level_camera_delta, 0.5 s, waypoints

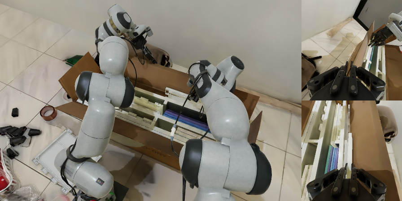R 211 914 664, -37 91 19, 42 -2 91, 17. L 21 857 865, 61 71 -35, 6 -48 -88, 12. Camera 1282, 0 82 57, 100 0 0

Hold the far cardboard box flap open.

R499515496500500500483 L502502497498500500488
